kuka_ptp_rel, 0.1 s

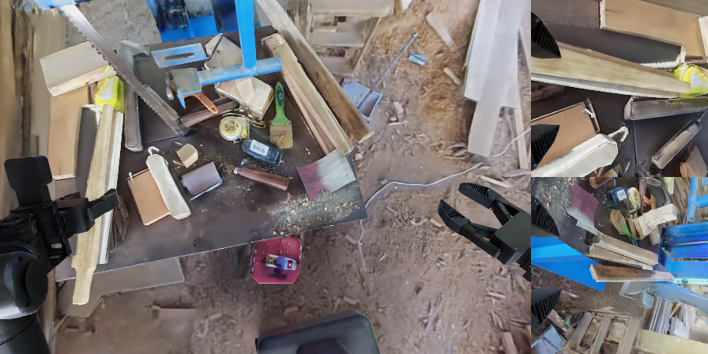R joints 2 -27 -34 -153 -53 88 10, 421 -272 177, 81 34 -48, 38 -92 -2, 54. L joints -60 49 -24 -78 43 89 -11, 601 458 119, 52 -3 -85, -10 -99 -2, 69. Camera 391 121 755, 26 -6 -96, -22 -98 0

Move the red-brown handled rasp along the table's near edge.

R: PTP_REL {A1 -9.33, A2 -1.50, A3 11.75, A4 6.73, A5 -12.61, A6 -0.22, A7 -12.84}
R: GRIP(53.6)
L: PTP_REL {A1 2.33, A2 -5.20, A3 5.89, A4 1.07, A5 9.25, A6 0.05, A7 12.62}
L: GRIP(70.0)
